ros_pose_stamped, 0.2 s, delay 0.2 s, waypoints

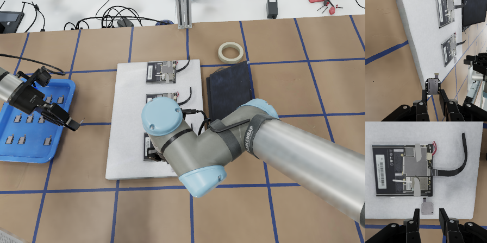R 381 44 80, 0 0 -100, 3 -100 0, 34. L 488 354 121, -34 -69 -64, -18 -62 76, 24. Camera 188 -11 778, 42 4 -91, -2 -100 -5
right_pose: {position: {x: 0.3813, y: 0.0441, z: 0.0805}, orientation: {x: -1.000, y: -0.016, z: 0.002, w: 0.001}}
right_gripper: {position: 0.0340}
left_pose: {position: {x: 0.4882, y: 0.3539, z: 0.1215}, orientation: {x: 0.893, y: -0.155, z: -0.119, w: 0.406}}
left_gripper: {position: 0.0237}

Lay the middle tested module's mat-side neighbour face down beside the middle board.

right_pose: {position: {x: 0.3814, y: 0.0441, z: 0.0814}, orientation: {x: -1.000, y: -0.012, z: 0.000, w: 0.003}}
right_gripper: {position: 0.0343}
left_pose: {position: {x: 0.4968, y: 0.2937, z: 0.2315}, orientation: {x: 0.773, y: -0.109, z: -0.085, w: 0.619}}
left_gripper: {position: 0.0000}
